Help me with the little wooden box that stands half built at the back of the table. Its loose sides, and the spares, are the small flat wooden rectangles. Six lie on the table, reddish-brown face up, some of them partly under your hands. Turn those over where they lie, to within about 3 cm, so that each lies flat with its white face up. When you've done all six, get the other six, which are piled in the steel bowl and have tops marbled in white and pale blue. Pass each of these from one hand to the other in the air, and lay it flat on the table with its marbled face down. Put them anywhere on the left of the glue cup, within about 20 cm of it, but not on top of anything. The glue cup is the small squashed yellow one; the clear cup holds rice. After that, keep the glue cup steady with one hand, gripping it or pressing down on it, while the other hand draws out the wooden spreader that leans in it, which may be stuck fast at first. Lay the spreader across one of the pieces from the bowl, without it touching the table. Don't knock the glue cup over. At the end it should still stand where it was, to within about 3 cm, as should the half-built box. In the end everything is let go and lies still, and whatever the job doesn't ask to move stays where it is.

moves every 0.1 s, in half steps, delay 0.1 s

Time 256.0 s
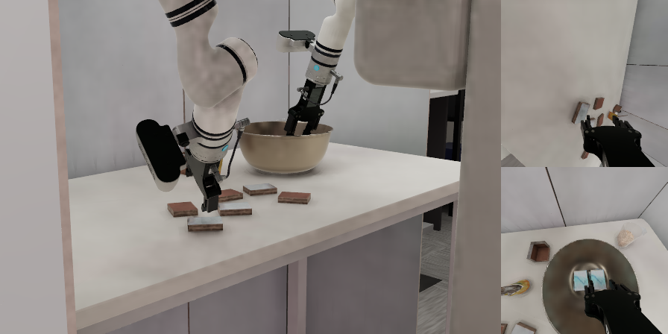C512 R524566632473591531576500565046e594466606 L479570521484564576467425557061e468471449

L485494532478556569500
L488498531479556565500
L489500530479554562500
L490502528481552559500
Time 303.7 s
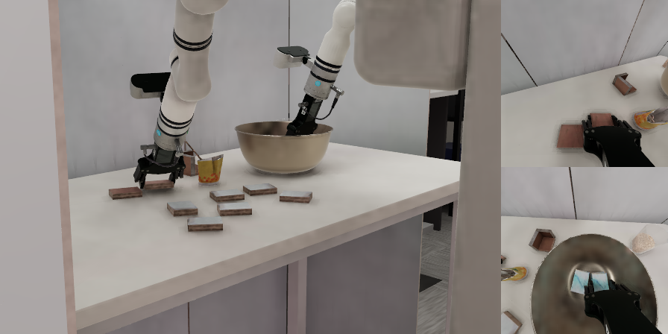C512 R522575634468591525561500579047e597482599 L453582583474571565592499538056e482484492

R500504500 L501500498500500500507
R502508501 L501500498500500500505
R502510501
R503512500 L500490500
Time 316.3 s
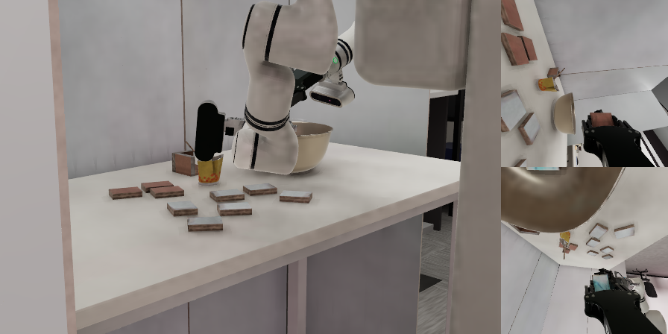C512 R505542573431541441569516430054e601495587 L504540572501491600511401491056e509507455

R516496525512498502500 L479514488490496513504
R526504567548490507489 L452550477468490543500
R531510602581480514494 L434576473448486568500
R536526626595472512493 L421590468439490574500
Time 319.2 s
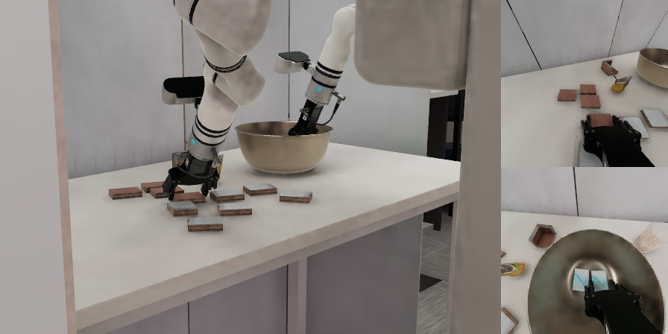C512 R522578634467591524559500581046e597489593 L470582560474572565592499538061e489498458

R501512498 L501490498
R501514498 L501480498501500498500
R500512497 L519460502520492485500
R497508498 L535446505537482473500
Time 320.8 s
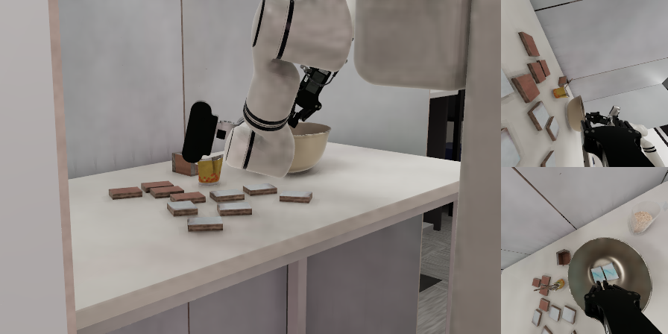C512 R519556624449586497577547543009e605486596 L501545563499498600521402498061e512506448

R474442398423544513495e498524480 L516478505514506483500
R473456389421538509500 L511486506507504491500
R472464391425534504500 L505492504504500495500
R473472396426530500500 L503496502
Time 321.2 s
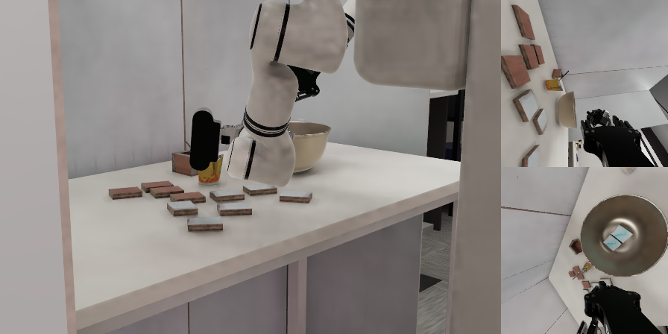C512 R514544604437572471577561484000e606490593 L504542564502490599511401490061e511507452

R473478402430524498500 Le490498503
R475482409434522496500 Le488498503
R476484417441518494500
R479488427447514493500
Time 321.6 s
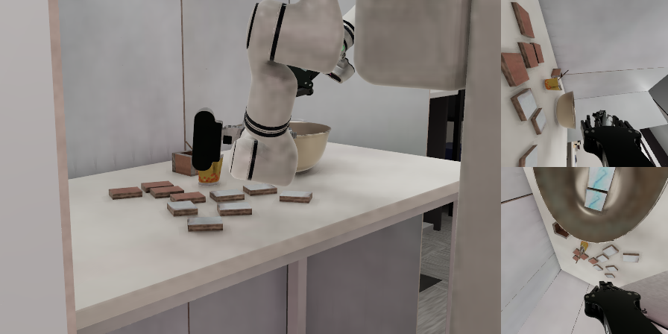C512 R509540585432555452572541444000e603494588 L504541564502490599510401489061e510507452

R483492441457508494500
R486494450464506494500
R488492470477504497500
R492494481488502498500
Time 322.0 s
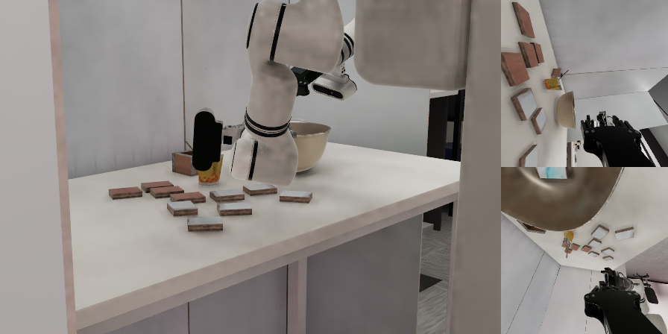C512 R507539574431543442570518431000e600497584 L504542564502490599510401489061e510507452

R495496491
R498498496
hold
hold
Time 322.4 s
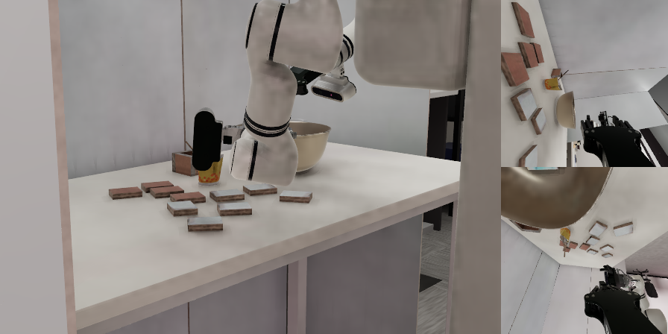C512 R506539572430541441569516430000e600497584 L504541564502490599510401489061e510507452

hold
R501496524519496505540
R504494547539492508540
R507510587570482512540
R511528614592474512529
R510540626596470508516
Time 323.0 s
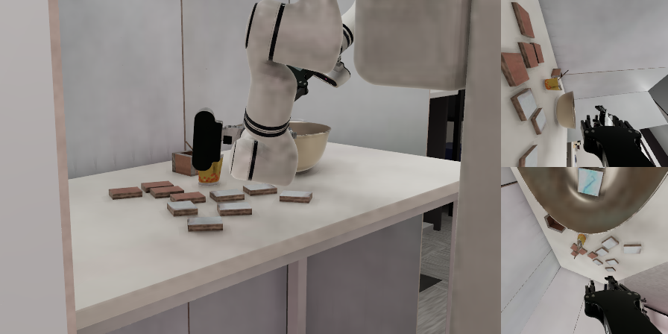C512 R507540585432556452573545449047e601495588 L504541564502490599510401489061e510507452

R512548620592464504507
R510552613587460497500
R509556604583460492500
R506556592574460487500
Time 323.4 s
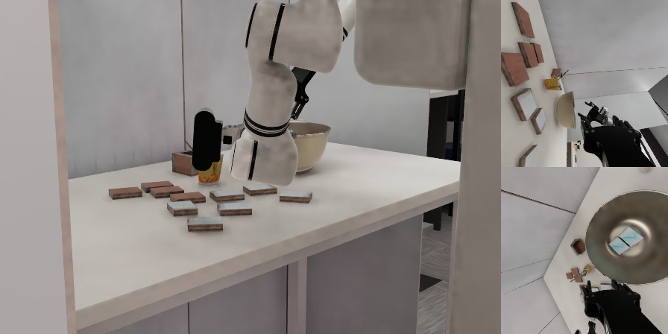C512 R509551608441578480579561509058e601489593 L504541564502490599510401489061e510507452

R505558583567460484500
R502558568559462483500e469502493
R502558552551466481500e469510488
R500554526537470483500
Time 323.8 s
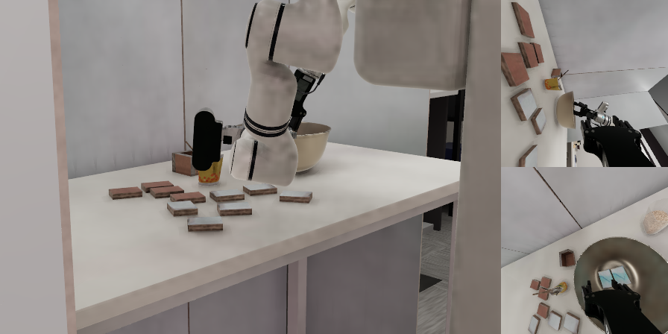C512 R511564625454588505574536556058e596488594 L504541564502490599510401489061e510507452

R498544516530476485500
R497528508520486491500
R494514501511490496500
R494506501504496498500
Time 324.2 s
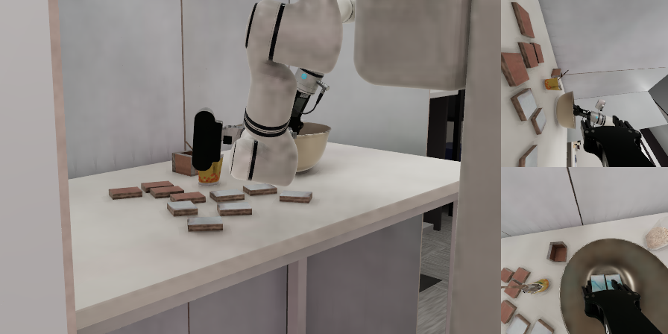C512 R512572628460590516567517572058e592489592 L504541564502490599510401489061e510507452

hold
hold
hold
hold
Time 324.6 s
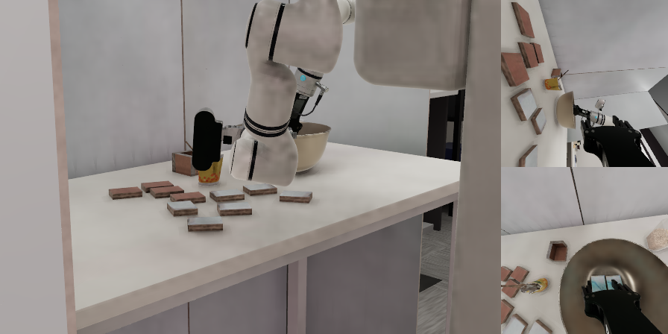C512 R511573628461590517567516573058e591489592 L504541564502490599510401489061e510507452

R495500503500500500505
R491500508499500502505
R480500515
R475502521499498502500
R472502519
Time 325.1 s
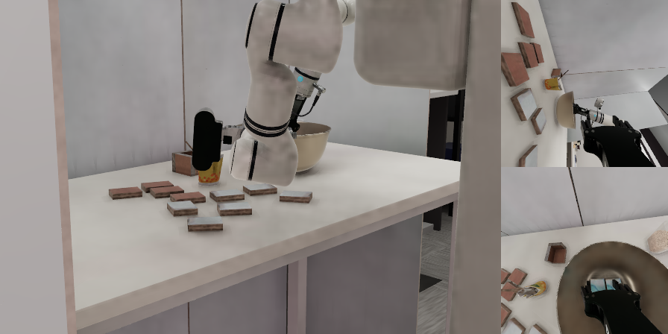C512 R509573630461590516566516573062e588488592 L504541564502490599510401489061e510507452

R473506517498500503500
R477510513
R484514508
R489514501
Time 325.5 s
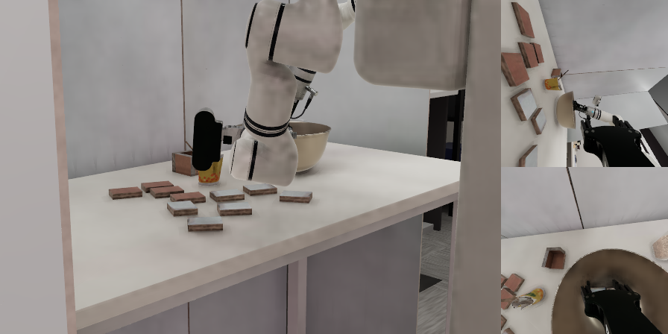C512 R505576634460590515566517574062e580484592 L504542564502490599510401489061e510507452

R491512498498500503500
R494510498
R497512498
R497510498
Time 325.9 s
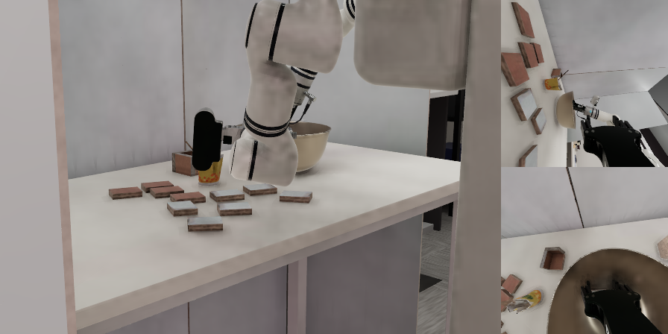C512 R505578635459590515565518574062e576483590 L504542564502490599510401489061e510507452

R497506498
R498502496500500500500
R501502496501500498500
R508504493504500495500
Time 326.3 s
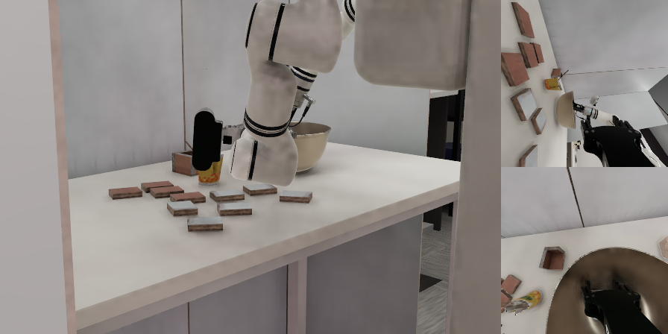C512 R504579634459590515565518573062e575483590 L504542564502490599510401489061e510507452

R513506490505500494500
R514506488507498495500
R515508491505498497500
R513506493504500495500
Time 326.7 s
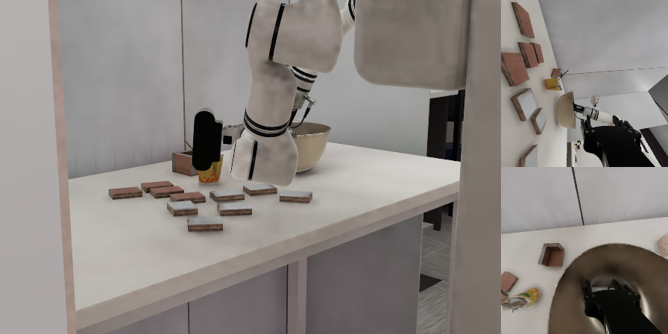C512 R506580632461590518566513574062e579486590 L504542564502490599510401489061e510507452

R511504493
R499502492501498498494
R495504493501500498494
R494502495500500500491
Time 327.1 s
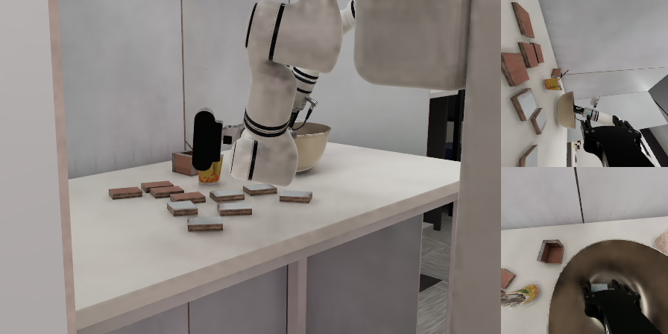C512 R507581631463591520566511574059e581487589 L504542564502490599510401489061e510507452

R497498498500498500495
hold
hold
hold
